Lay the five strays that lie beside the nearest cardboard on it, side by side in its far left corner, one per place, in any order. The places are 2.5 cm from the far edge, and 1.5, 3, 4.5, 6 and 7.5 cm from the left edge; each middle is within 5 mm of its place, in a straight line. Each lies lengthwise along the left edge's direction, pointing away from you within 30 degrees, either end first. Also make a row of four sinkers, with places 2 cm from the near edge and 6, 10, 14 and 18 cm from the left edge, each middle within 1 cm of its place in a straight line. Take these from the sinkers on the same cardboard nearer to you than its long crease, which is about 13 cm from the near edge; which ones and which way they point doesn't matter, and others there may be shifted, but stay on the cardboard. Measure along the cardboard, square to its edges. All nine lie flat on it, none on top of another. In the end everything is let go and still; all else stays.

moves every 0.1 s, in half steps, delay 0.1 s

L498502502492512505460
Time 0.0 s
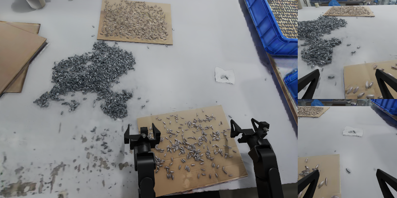C566 R624683308494535593600499506099e641683189 L507686302494536593600501507099e503682181

L498500506485526513460
R502504498 L481494511485528519460
L479486519485528519461
L489490519485530515476
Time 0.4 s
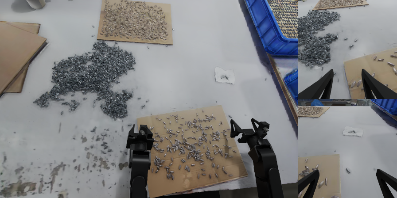C566 R624683308494535593600499506099e641683189 L507687301505547588599508490042e494680183

L487498517485530517492
L481502515483530517500
L481502515481530517500
L479502517481528519500
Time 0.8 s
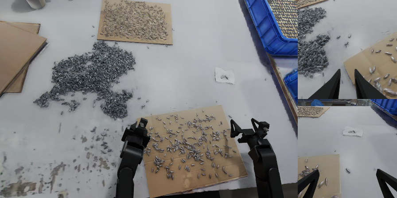C566 R624683308494535593600499506099e641683189 L506687303519559578593514467024e480674191

L481502517483528517500
L481506517483528517500
L479508515481528517500
L477508514481528517500
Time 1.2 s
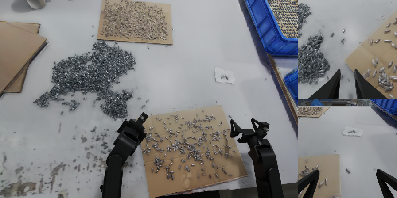C566 R624683308494535593600499506099e641683189 L504688305527572564582518446024e469666201

L475508516481528517500
L475508514479526517500
L475510514479526517500
L477510514481526515500
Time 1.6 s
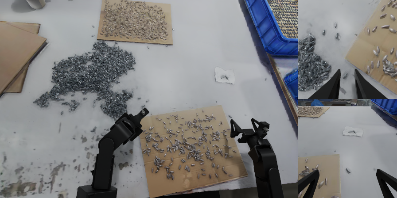C566 R624683308494535593600499506099e641683189 L502690307531583547566517427024e463658212

L473512514481526515500
L473512512479526517500
L471512514479524517500
L473510514481524515500
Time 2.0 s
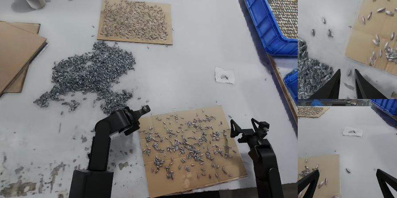C566 R624683308494535593600499506099e641683189 L500693308530591528546512412024e461650224

L475512512479524515500
L483512511477526514500
L491510511479526513500
L504514506488514505500
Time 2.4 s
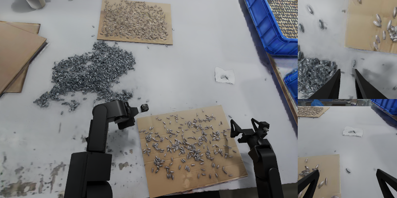C566 R624683308494535593600499506099e641683189 L495695309522597509527503404024e462642236

L502520498e497480514
L497524490e488486499
L483520485497502508500
L480504495
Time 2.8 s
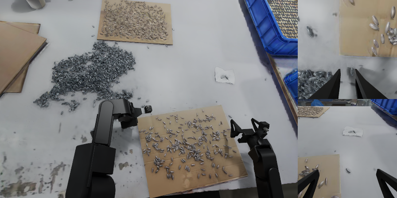C566 R624683308494535593600499506099e641683189 L498699309522597504522499403024e463639240

L486508493
L494510494
L495514490e490492495
L495510492e490490495
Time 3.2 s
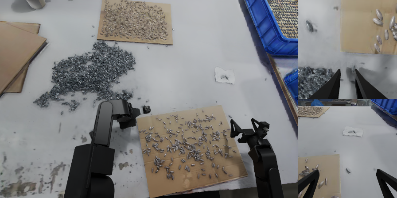C566 R624683308494535593600499506099e641683189 L497700309522598505524500403024e463639240

L487502491
L490496497
L492496497
L492496497
L492496497
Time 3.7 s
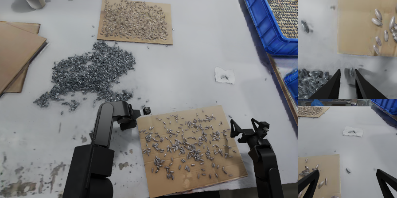C566 R624683308494535593600499506099e641683189 L497701308522598504523499403024e462638240

L492498497
hold
hold
hold
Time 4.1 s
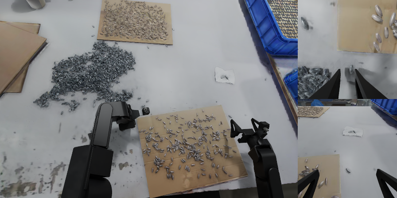C566 R624683308494535593600499506099e641683189 L496701307521598505523500403024e462638239

L498506496
L496512494498502502500
L494514494
L497516492
L501518490
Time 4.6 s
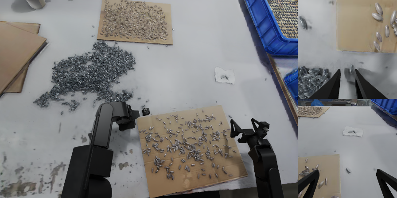C566 R624683308494535593600499506099e641683189 L495702307520598505522500402024e461638239

L499524488
L499524488e494496498
L501518490498498498500e494494498
L493512489
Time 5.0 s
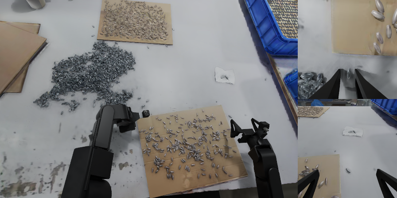C566 R624683308494535593600499506099e641683189 L496705306521598505522500403025e461638239

L496510494
L496510494498498500475
L496510494498498502475
L496510494498498502488
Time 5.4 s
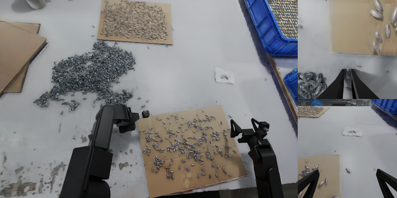C566 R624683308494535593600499506099e641683189 L496705306521598505522500403009e461637239

L499510492498500500495
L499510492498500500495
L497510492498500502495
L496488502
L497464512
L505464518500484498495
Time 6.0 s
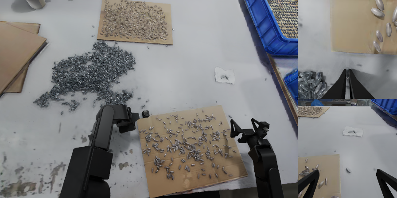C566 R624683308494535593600499506099e641683189 L495705305520598503523499403005e461638238

L502470524504466498495
L509476517506464498495
L519480509504466496495
L526480508504466496495
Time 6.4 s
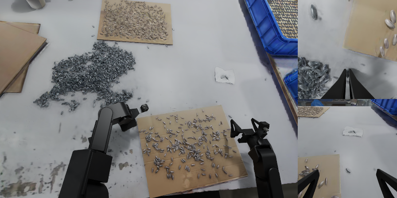C566 R624683308494535593600499506099e641683189 L495702307517598507545498411005e460638236

L527474516506466496495e497506488
L533472516506466494495e497504492
L523476512504468500495
L526482506504468496495
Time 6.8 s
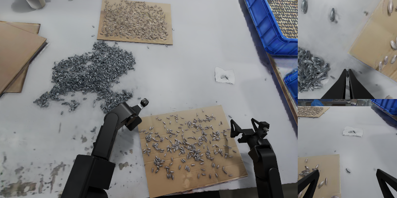C566 R624683308494535593600499506099e641683189 L498700309514598513569500428005e459642233

L530482508504466494495
L533478514504466494495e510508503
L543476521506468494495e513506513
L541480515504472496495
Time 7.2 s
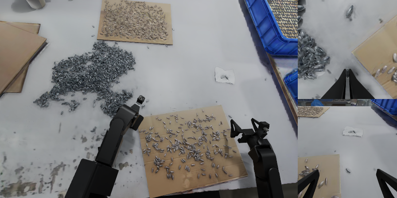C566 R624683308494535593600499506099e641683189 L498700309509598516587500451005e460645230

L543478517506470496495
L543484515506468496495
L543486513504468494495e523510518
L539484515504466494495e520500523
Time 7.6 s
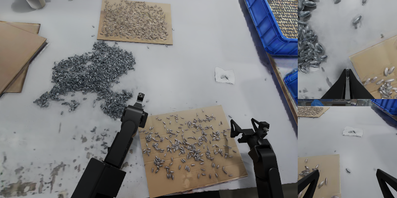C566 R624683308494535593600499506099e641683189 L502699310503598518597501476005e464648231

L535484514504470498495
L540474525508470497495
L544474525508468495495
L539478523506468496495e528494538
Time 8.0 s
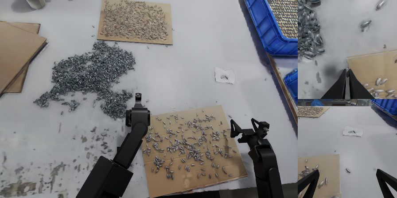C566 R624683308494535593600499506099e641683189 L504700310498598518600502504005e467650234

L533480520504466496495e523486540
L519488515504484498495
L515498513506500498495
L510504505
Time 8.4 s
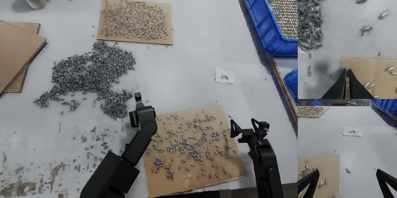C566 R624683308494535593600499506099e641683189 L507699311494598518597501523005e471650238

L510504503e491482511
L508504503e489478513
L496498506
L489488515506498500495
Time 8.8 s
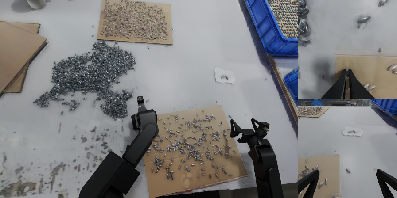C566 R624683308494535593600499506099e641683189 L509704308496598517598500521005e470649238

L495490512
L497494510e489482509
L495496508e487478511
L494494506
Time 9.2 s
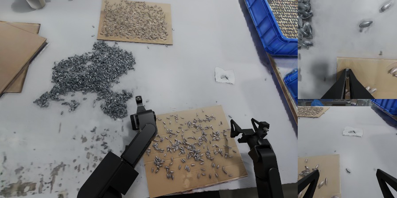C566 R624683308494535593600499506099e641683189 L508704309496598520598499522005e469648238

L499490508
L501492508
L501492508
L501492508
L502494506
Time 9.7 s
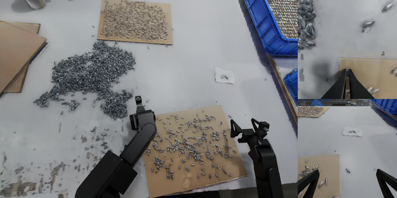C566 R624683308494535593600499506099e641683189 L508704309496598520598500522005e469647239

L500496504
L500494506
L500496504
L500496504
L500496504
L500496504
L500498504
hold
